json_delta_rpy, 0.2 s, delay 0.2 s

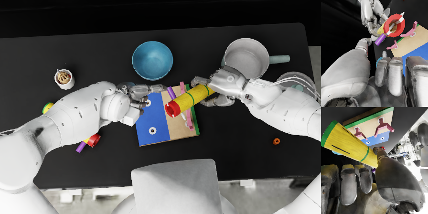R 463 -138 158, 11 52 -85, -88 -35 -32, 45, tips -59 -64 200, -56 -121 200, -30 -76 98, -10 -80 92, 9 -86 81. L 460 -8 223, -4 -95 -30, 20 29 -94, 54, tips -50 66 196, -51 130 196, -25 80 96, -5 82 91, 13 87 82. Camera 124 27 1283, 26 -3 -96, -11 -99 0

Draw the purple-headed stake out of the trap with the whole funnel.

{"right": {"grip": 0.39}, "left": {"position": {"x": -0.3, "y": -10.6, "z": -3.7}, "rotation": {"roll": -0.4, "pitch": -0.2, "yaw": 0.0}, "grip": 0.41}}
